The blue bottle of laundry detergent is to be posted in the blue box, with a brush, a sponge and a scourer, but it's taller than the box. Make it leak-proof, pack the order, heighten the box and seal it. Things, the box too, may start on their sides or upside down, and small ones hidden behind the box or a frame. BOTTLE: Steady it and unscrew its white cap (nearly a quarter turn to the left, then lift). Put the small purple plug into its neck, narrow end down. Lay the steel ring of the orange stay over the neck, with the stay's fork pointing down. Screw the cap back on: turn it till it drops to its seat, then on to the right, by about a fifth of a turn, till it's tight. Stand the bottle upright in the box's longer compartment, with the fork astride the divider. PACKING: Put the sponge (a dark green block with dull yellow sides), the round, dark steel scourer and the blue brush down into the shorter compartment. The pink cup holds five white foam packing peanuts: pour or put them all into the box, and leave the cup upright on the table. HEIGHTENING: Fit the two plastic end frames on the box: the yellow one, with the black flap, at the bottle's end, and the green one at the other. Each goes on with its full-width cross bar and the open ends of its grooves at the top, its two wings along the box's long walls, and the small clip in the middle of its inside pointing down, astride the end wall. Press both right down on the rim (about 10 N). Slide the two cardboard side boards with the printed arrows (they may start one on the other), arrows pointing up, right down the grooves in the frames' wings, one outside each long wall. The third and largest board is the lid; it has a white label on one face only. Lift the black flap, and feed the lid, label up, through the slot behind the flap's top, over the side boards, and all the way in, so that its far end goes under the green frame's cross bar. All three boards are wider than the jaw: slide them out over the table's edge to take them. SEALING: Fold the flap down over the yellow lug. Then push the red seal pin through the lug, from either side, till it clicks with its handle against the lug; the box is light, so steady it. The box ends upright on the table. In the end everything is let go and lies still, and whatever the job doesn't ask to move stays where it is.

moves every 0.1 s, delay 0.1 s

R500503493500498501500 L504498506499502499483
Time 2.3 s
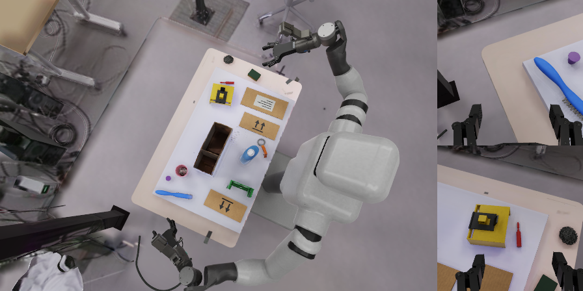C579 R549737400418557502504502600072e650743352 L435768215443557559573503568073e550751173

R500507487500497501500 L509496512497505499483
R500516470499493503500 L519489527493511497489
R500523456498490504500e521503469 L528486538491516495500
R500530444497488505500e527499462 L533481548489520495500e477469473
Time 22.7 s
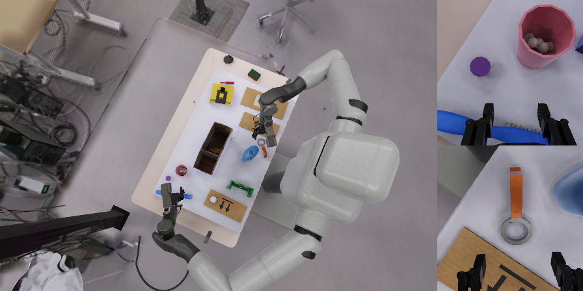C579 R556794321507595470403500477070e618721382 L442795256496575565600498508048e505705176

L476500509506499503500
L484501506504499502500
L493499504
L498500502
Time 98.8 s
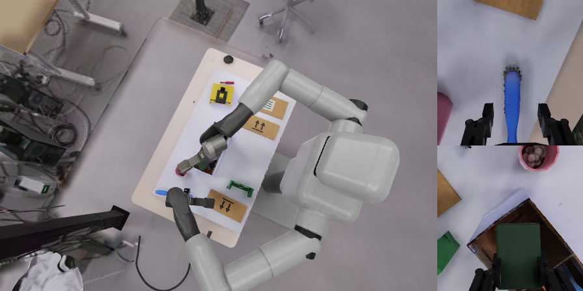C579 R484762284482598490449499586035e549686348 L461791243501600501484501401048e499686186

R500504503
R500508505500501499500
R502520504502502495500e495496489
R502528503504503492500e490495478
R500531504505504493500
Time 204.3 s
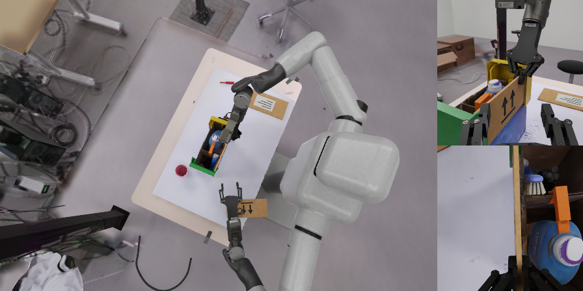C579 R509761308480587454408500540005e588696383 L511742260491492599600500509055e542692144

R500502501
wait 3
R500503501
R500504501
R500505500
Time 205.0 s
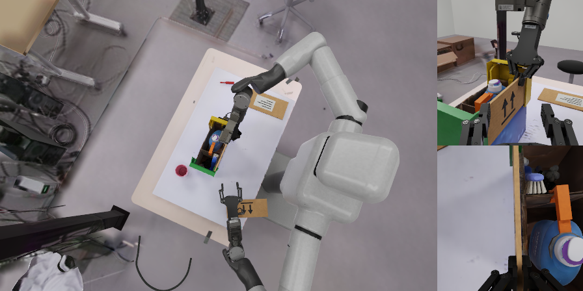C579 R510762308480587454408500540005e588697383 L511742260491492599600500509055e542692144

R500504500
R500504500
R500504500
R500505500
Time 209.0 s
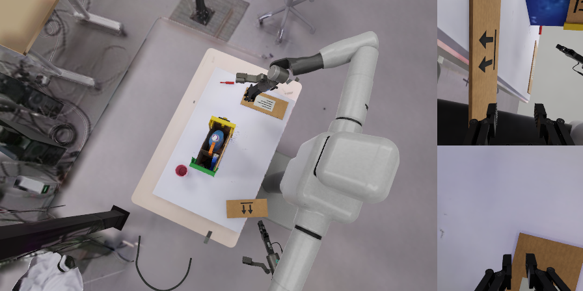C579 R536789375463593504521504598016e634698385 L549794214473530592492405529040e536701147

R514527525501516489500e489516501 L502501497
R508517517500511494500
R505511511500506496500
R501505506500503498500
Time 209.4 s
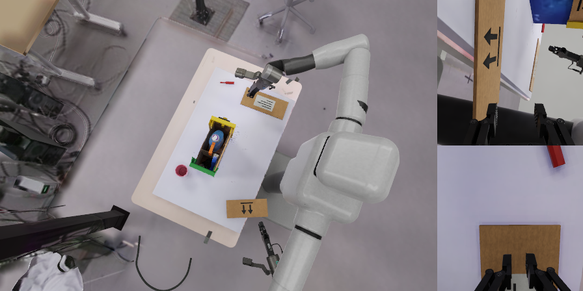C579 R540797383475596510537500593016e630702385 L549794213474531592492405529040e536701147

R500502502
hold
hold
hold
R495505502500500500540 L501508501501499500490
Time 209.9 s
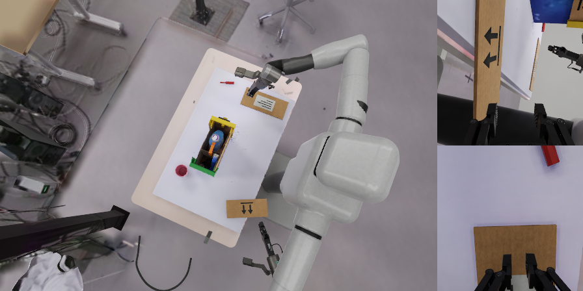C579 R540797383476597510537500593016e629703385 L550794213474531592492405530040e536703148

R489510503500500500540 L501515501503499501490
R485514504500500500528 L503525503505500501493
R483517505500500500509 L503533503506499501500
R485517505 L502530504505498502500
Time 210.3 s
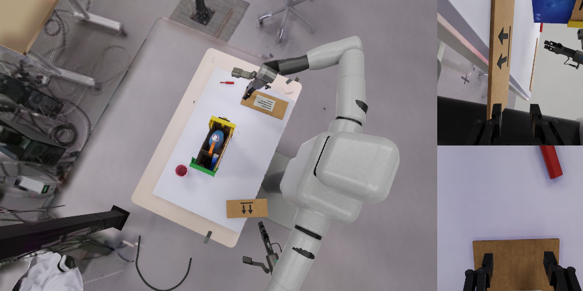C579 R535802385476597510537500593056e624706386 L550802214474524593493403523030e539712148

R487516504 L501527503504498502500e536527497
R493514503 L498516509504498501500
R498512501 L494507514504498501500
R502508499 L493501519504499502500
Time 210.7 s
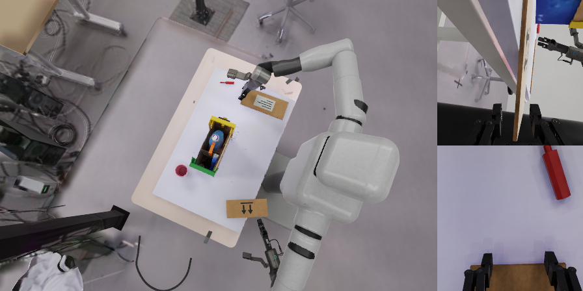C579 R532808386476597510537500593056e620709386 L550809217471518594494402517030e548720148

R502504498 L492500520504500502500
R507502496 L494499516503500501500e508506500
R511501494 L495500511e509503499
R519501492 L497500504
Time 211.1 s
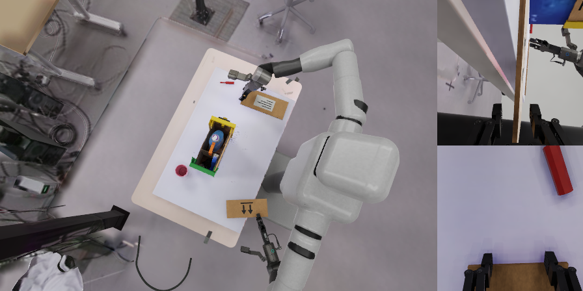C579 R534809385476597510538500593056e622708386 L548810223472515595496401514030e550723149

R522501490 L498499503
R525501490 L499499502
R524501489 L499500502
R524500490
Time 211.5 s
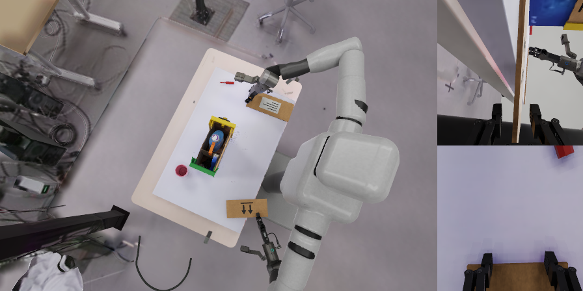C579 R543809382476596510538500593056e628705385 L548809223471515595496401514030e551723148

R524501489
R519501491 Le508500498
R515501492 Le510500498
R507500495
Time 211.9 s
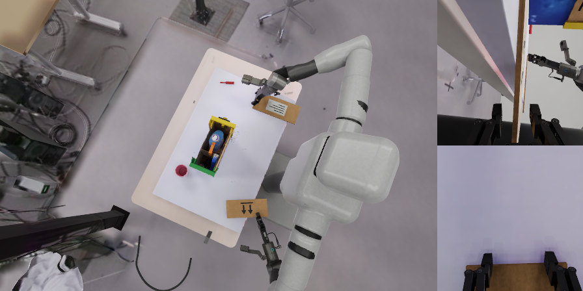C579 R551809379476597510538499593056e633702384 L548809224472514595496401514030e552723148

R503500497
hold
hold
hold
L500500500501500500470
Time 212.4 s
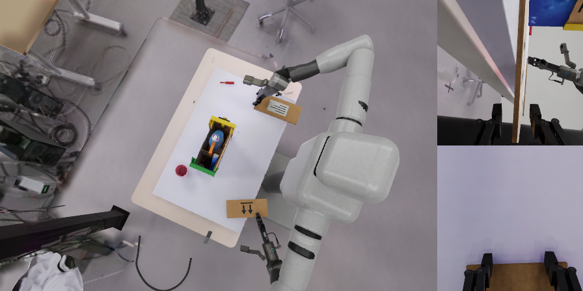C579 R551809379476597510538500593056e634701384 L548810224471514595496401514030e553723148

L500499500501500500470
L499497500500500501482
L499498500499500500494
L499495499499500500494
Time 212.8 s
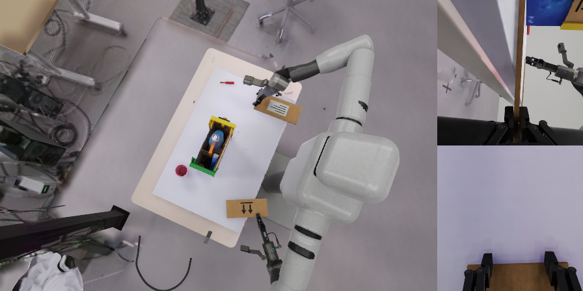C579 R551809379476597510538500593056e634701384 L548808224471513595496401513006e553722148

L499494499499500500495
L499494498e504492496
L499493498e505492496
L500496498
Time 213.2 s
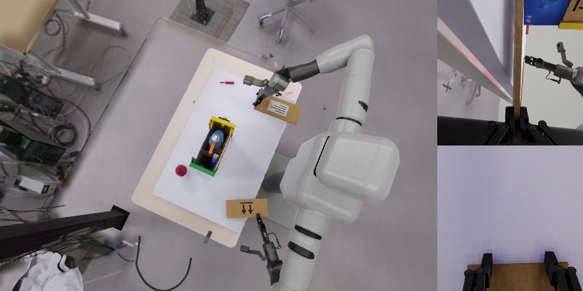C579 R551809379476597510537500593056e634701384 L548806224471514595496401513005e553720147

hold
hold
hold
R498493501 L496493502
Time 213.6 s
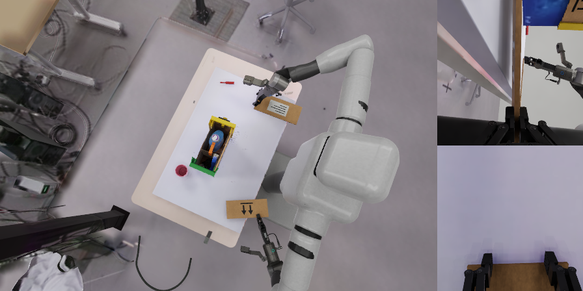C579 R551809379476597510537500593056e635701384 L548806224471514595496401513005e553718146

R497486501 L493486503
R493476504500500503500 L486473507501501501496
R491471504500500505500 L483464512502502501496
R492474505500499509500 L485464519504508505496
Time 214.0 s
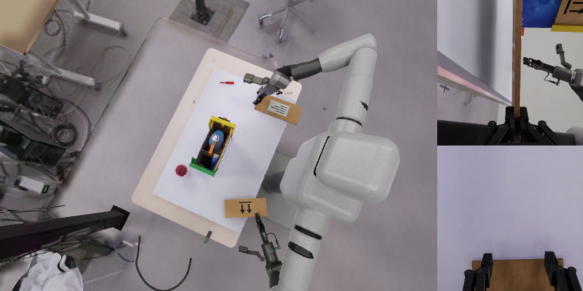C579 R550801379474596509538501593056e638698383 L543796226473513595497401513005e548712145

R493479504499497513500 L490468525506514508496
R496476505498496519500 L487464535509520511496
R497473504497495524500 L486458542511524514496
R496472499498495525500 L483455545512526516496
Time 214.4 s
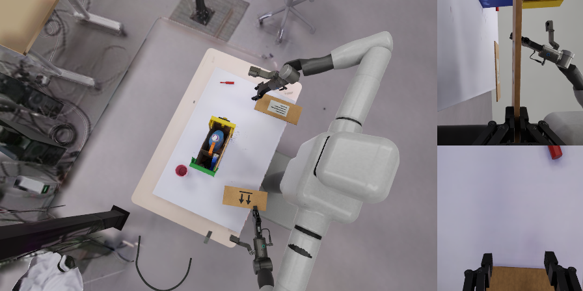C579 R546790381447585504529514595056e647690379 L541782240500500600512401500005e542708146

R494473492498494523500 L484455545512526516496
R488471479499491522500 L480454547511525518496
R484470474500490522500 L479452549509525519496e496529510
R479468460501488523500 L475451550505522522496e491528513
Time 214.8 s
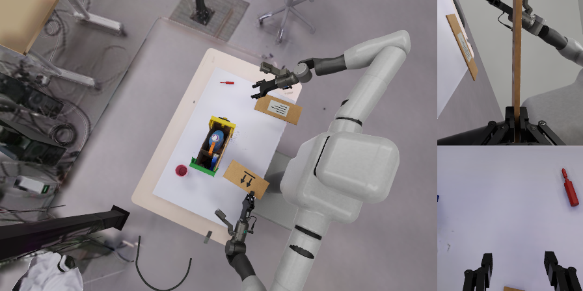C579 R540777374421561495511522597056e652684376 L537765257540492591529407479005e538713149

R476467454502488523500 L471450550502518525496
R473466447501487522500e486509510 L470451549498514528496
R473467448501487522500e482515512 L468451548495511529496
R473467449502487522500 L466454543492510530496
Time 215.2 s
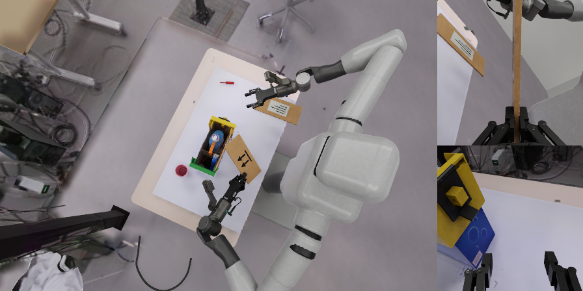C579 R529762354407531481486518597056e648688378 L525749276558516580555420475005e528722159

R472467449502487522500 L464456540492509531496
R473468454502488521500 L460462533491510531496
R475470459502489520500 L459467528490510530496
R479475469502492516500 L456472521489510529496
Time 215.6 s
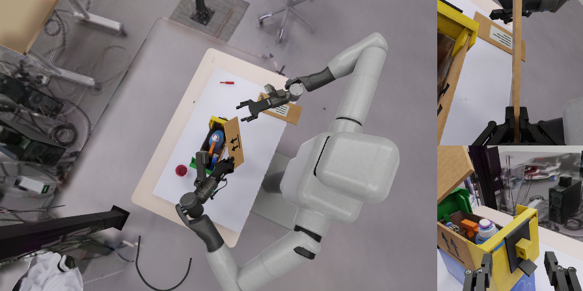C579 R519749334407503464464507593056e640697382 L510737289554552566581447476005e511718176

R483480476501494512500 L455477515488511529496e461434538
R488487485501496509500 L451482510486511529496e470427536
R491491491501497506500 L450483508485511529496
R494496498 L455485507487509526496
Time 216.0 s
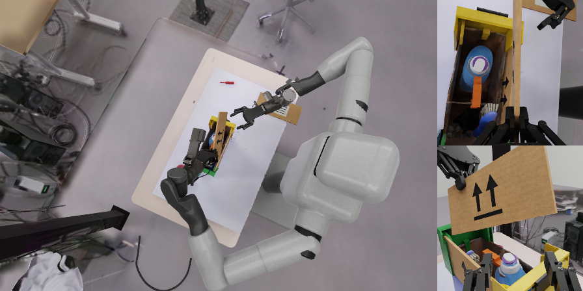C579 R515743326410492457457501590056e634704384 L491730294536581546592477469005e498695191

R497497501 L459487505488508524496
R498499502 L468491503491506518496
R498499502 L477492502493504513496
R498499502 L486503500496502507496e504480510
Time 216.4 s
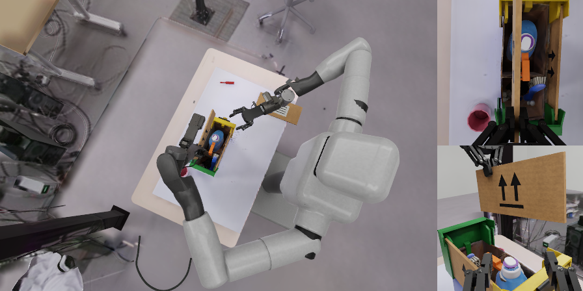C579 R515743325410491456456500590056e634705384 L478727296516593532592497462005e497676201

R498499502 L493511501498502504496
R498499502 L496515499
L500514500
L501509499e502494500
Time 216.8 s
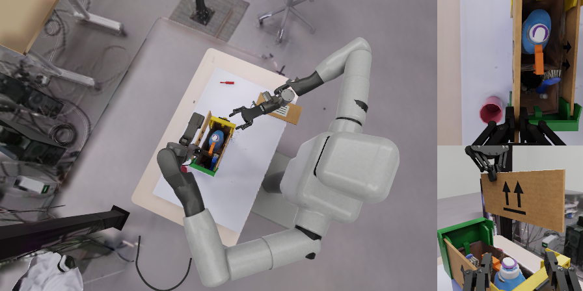C579 R514742326410491457456500590056e634705384 L476731296513594530592500460005e498672202

L501503499e502492500
L499499498
hold
hold
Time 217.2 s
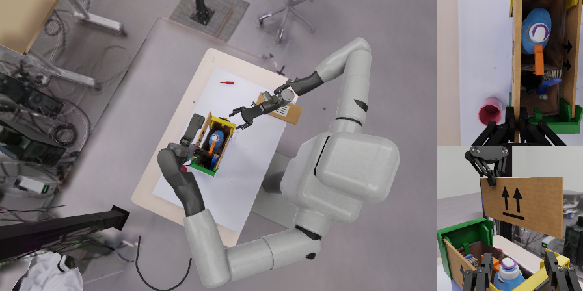C579 R514742326410491457456500590056e634705384 L476732296513594530592500460005e498671202

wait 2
L499502498
L499505497
L499507497499500500496
L500508498e502492502
L500508500e503490502
L499505499
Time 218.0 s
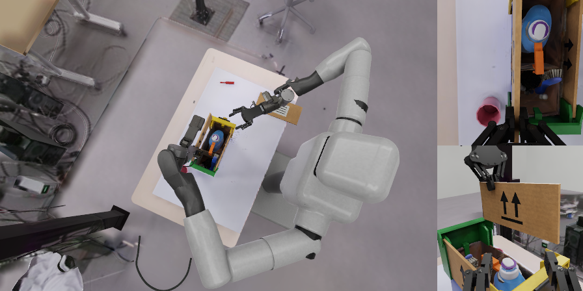C579 R514742326410491457456500590056e634705384 L475735295513595530592500460005e498670202

L500505500
L501506501
L501507501
L501506501500501500496e502493503
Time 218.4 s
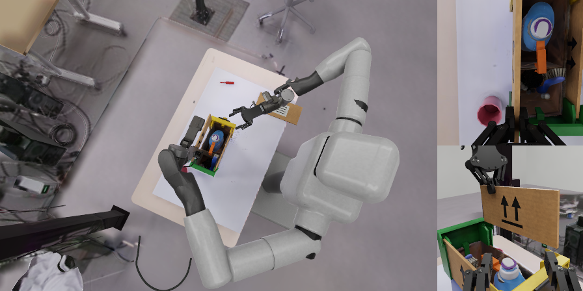C579 R514742326410491457456500590056e634705384 L475737295513595529592500460005e499669203

L500504501e503491503
L499504499
L500505500
L501506500
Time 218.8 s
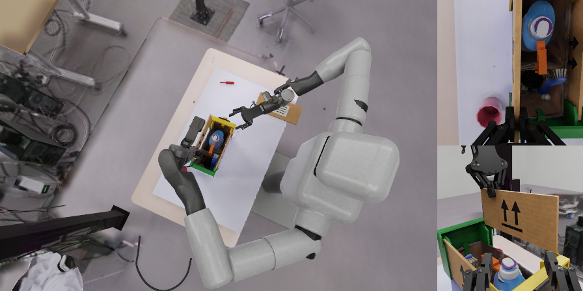C579 R514742326410491457456500590056e634705384 L475739295513595529591500459005e499668203

L501506499501499499496
L501505498
L501505499e502495499
L500503498e503493501
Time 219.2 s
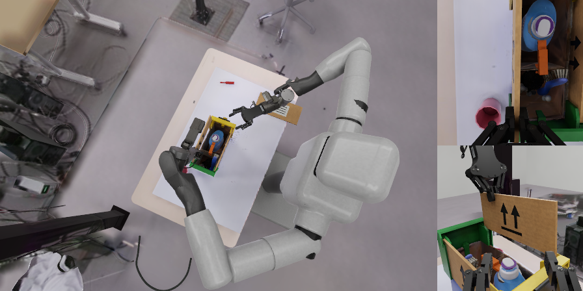C579 R514742326410491457456500590056e634705384 L476741295514594531592499461005e499668202

L498502496499499501496
L499502498498499501496
hold
L500502500498500501496
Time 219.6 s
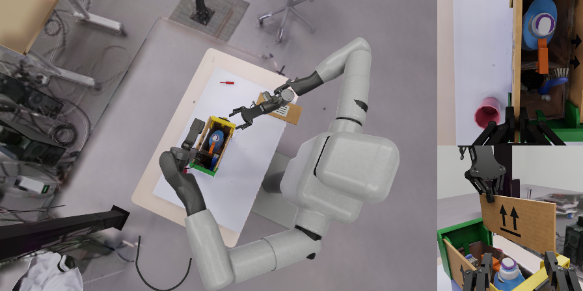C579 R514742326410491457456500590056e634705384 L475741294513595529592500461005e499667203

L500502501497500501496
L500502501496500501496
L500502501497500501496
L500502501498500501496
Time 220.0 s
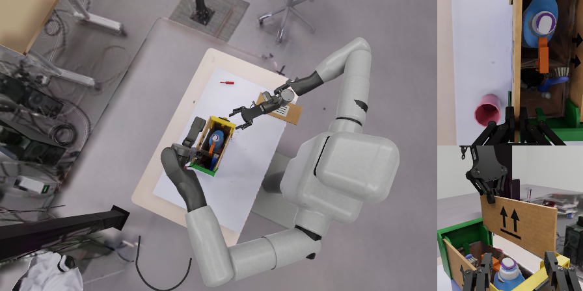C579 R514742326410491457456500590056e634705384 L476742295511596525592500461005e500665205

L501503501498500501496e503491508
L500505501e503492508
L500506500
L500506501499501500496
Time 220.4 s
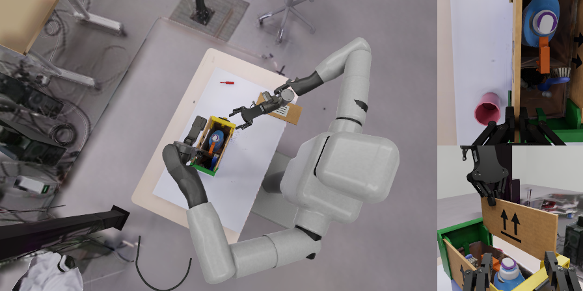C579 R514742326410491457456500590056e634705384 L476743295510597524592500461005e500664207

L500504501
hold
hold
hold
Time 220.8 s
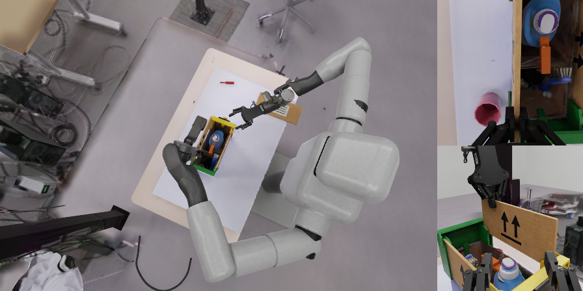C579 R514742326410491457456500590056e634705384 L476744295510597523592500460005e500664208

L500509500
L500517500
L501522500
L501522500
L500520499
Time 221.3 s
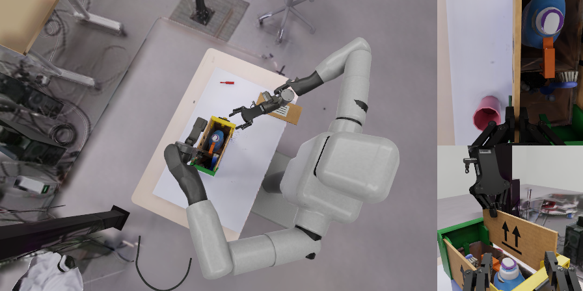C579 R514742326410491457456500590056e634705384 L476752296510597523592500460005e499667209

L500517499
L500513499
L500507500
L500506500
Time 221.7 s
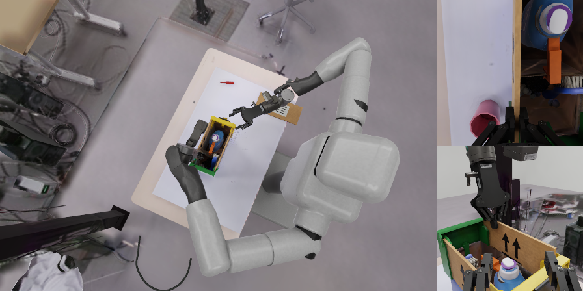C579 R514742326410491457456500590056e634705384 L476757295511597523592499460005e498670209

L500507500
L500508500
L500507500
L500507500
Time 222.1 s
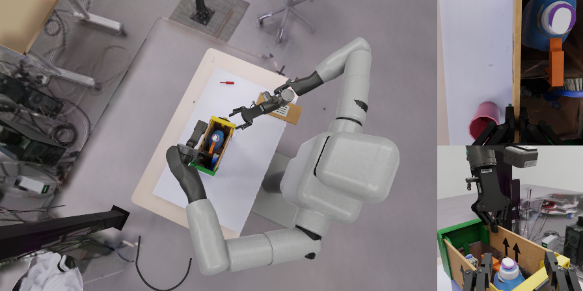C579 R514742326410491457456500590056e634705384 L476759295511597523592499460005e497671209

L500507500
L500504500
hold
hold
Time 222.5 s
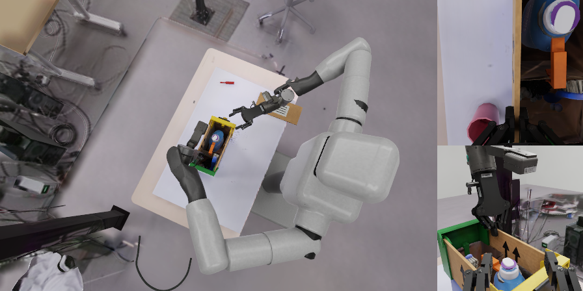C579 R514742326410491457456500590056e634705384 L476761295511597523592499460005e497672210

hold
L500503500
L500506500
L500505500
L500505500
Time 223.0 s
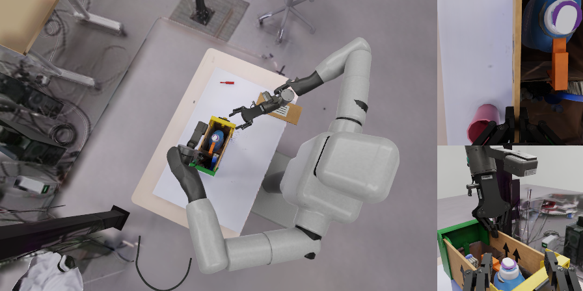C579 R514742326410491457456500590056e634705384 L476763295511597523592499460005e497672210

L500506500
L500506500
L500500500
L500500500
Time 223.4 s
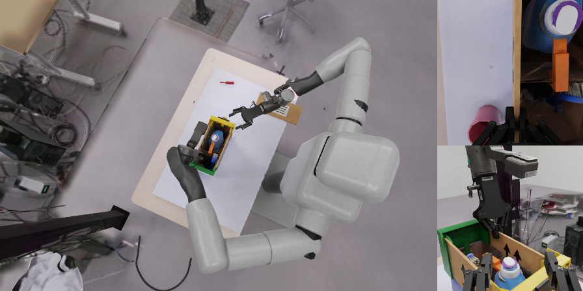C579 R514742326410491457456500590056e634705384 L476763296511597523592500460005e497673210

L500500500
hold
hold
L500500499500500500514
L500500499500500500512
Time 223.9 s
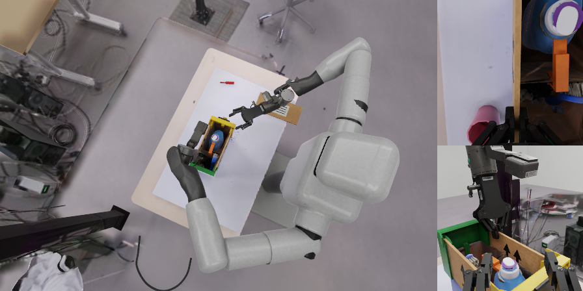C579 R514742326410491457456500590056e634705384 L476763296511597523592499460006e497673210

L499500499500500500509
L499499500
hold
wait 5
R499501506501499502460 L500493499
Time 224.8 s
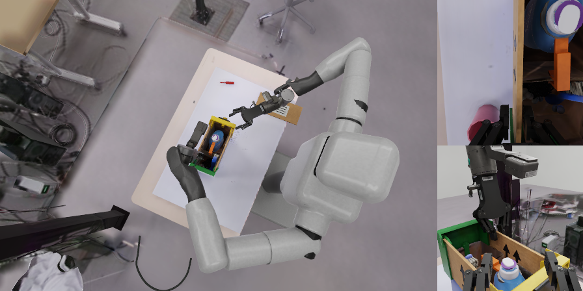C579 R514742326410491457456500590056e634705384 L475763296511597523592499460016e497672210

R498502512503498504460 L499486497
R501502523505499504463 L497476494
R506500528507499504483 L496470492502500500500
R508503529507499502495 L495474492506500499500
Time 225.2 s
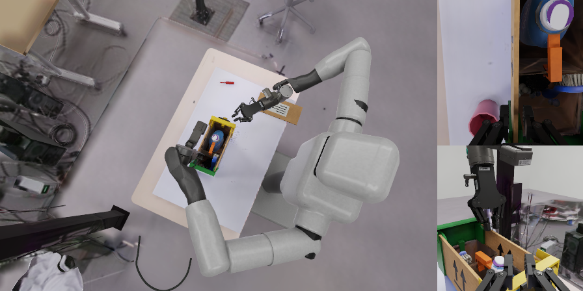C579 R515743333412489453454492588005e634704384 L475754294511597524591499459016e498670206

R507506526506499501500 L497482493508501498500
R504513517503498500500 L499484490515502494500
R501519510501498499500 L499481488521503492500
R497535503498496498500 L497485480523501491500
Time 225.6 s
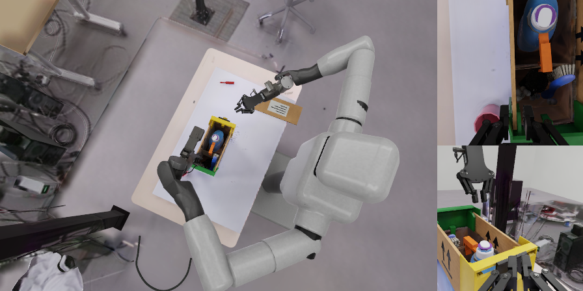C579 R517747340414491450451487586005e633705384 L474746290519589542590502456016e500672194

R495549500496494496500 L500490479523500491500
R494558499496493494500 L501500474522497490500
R495557500496493495500e477541491 L502507470522495490500e519536453
R496548500497494496500e483538489 L504517464523491489500e526539452
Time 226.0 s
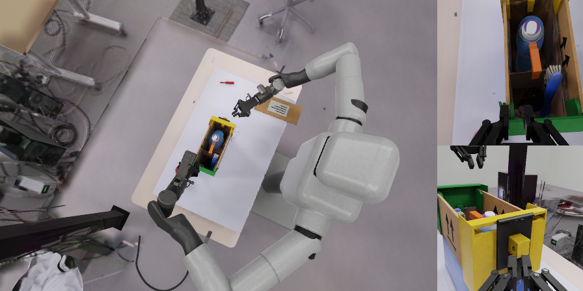C579 R514767339419492441442495581005e625716383 L474744281527567569591505459016e506682175

R496538502497497497500 L506523462525488488500
R497525502498498498500 L507527467524487489500
R499517500 L507528474522487490500
R500508501 L507524482517490491500
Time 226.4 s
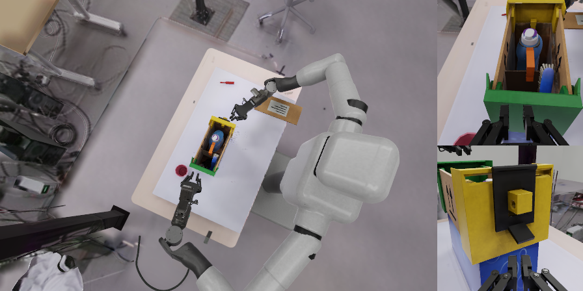C579 R513778339421492439439499579005e619725380 L476751269521533592597505476016e515694162

R501504500 L505522486513491493500
R501502500 L503515492509493496500
R501502499 L503512494504496496500
R501502499 L501505497502498498500
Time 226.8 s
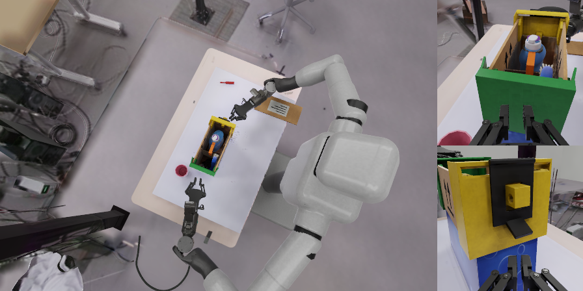C579 R513778339421492439439499579005e619726379 L477757266514518597599501486016e517698160

R502501500 L501503498
R502501500
R502501500
R502501500
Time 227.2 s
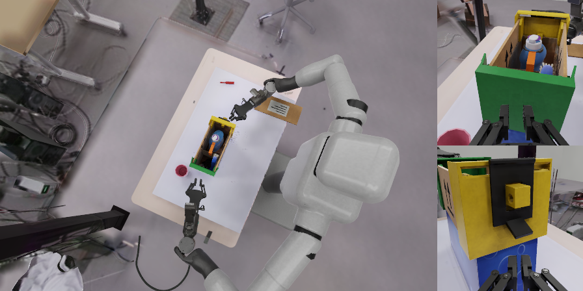C579 R513779339421493439439499579005e617726379 L477758265513518598599500486016e517698160

R502501500
R501501499
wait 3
R496500497501492498500
R491499495503485497500
R484495499504484498500
R484495500504484498500
R485497497503490499500
